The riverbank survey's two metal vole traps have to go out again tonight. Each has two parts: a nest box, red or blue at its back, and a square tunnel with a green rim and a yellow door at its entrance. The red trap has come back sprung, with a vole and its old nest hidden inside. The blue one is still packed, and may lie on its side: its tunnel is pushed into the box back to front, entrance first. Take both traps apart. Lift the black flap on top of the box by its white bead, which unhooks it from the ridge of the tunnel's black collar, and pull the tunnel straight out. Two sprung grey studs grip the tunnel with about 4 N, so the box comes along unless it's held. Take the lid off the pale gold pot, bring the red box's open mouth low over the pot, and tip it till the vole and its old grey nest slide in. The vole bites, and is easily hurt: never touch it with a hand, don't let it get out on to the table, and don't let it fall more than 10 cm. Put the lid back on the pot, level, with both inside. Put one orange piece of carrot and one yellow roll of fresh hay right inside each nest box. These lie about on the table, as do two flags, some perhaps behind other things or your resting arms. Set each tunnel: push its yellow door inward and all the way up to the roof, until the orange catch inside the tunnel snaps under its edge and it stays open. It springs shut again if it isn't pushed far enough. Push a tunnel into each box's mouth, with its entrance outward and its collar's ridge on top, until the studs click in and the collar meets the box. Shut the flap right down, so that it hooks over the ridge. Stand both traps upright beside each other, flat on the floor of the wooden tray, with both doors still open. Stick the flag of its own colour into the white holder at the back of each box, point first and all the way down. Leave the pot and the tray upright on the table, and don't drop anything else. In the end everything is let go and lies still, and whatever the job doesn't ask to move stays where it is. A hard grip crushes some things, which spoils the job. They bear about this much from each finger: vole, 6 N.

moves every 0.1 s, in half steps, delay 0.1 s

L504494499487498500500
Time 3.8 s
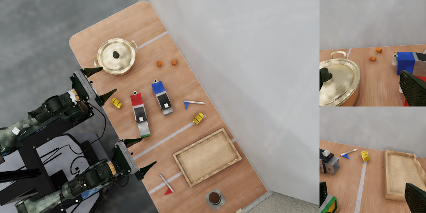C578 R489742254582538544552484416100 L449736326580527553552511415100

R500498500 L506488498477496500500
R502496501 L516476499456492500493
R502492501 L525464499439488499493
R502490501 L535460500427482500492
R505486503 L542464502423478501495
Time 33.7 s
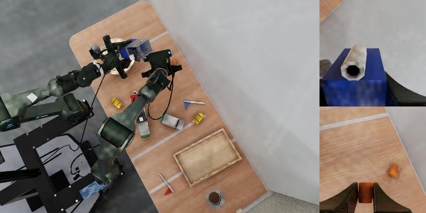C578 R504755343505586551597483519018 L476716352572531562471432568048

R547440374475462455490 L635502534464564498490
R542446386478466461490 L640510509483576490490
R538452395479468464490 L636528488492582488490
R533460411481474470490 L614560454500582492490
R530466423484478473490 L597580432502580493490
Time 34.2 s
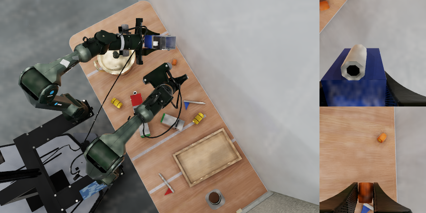C578 R513742320519588543580461545018 L500724359587545522506447584048

R523474435486482479490 L571592408503576497490
R521478444487486483490 L557598394501574498490
R517482451490488486490 L536594381498568501490
R516484456490490488490 L522590377496566501490
R513490465491492492490 L508570391496554501490
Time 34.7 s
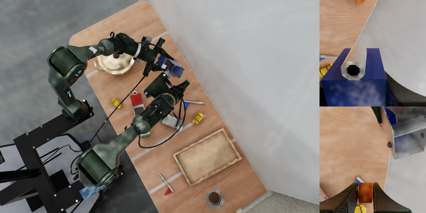C578 R517736310526588540567454557018 L511747343585549480547448571048

R511494472492494494490 L500554406494544500490
R506498479495498497490 L498524436493528498490
R504500484 L500504458493518496490
R503502489 L502494470492510494490
R504502491 L503490474490508495490
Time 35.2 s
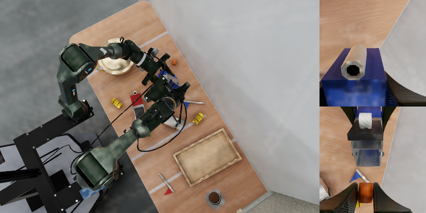C578 R518734307528588539563452561018 L510757333577553464562449560048

R505502490 L505490476490508495490
R505502490 L505490476490508495490
R504502491 L505490480492506494490
R503500495 L503492489494502495490
L503494497
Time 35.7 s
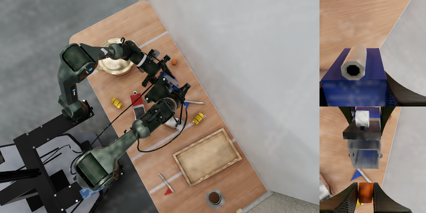C578 R518735306528588539564453561018 L511757330577550460563450559048

hold
hold
hold
R498514515
R495528526
R494534531
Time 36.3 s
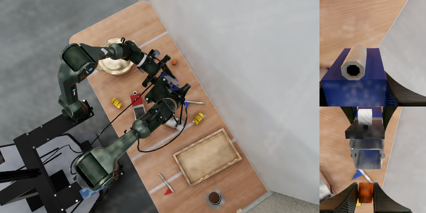C578 R518735306528588538564453561018 L511756330577549459563450560048

R491538534500502500490
R491534532
R491528528
R494522521
R495520518
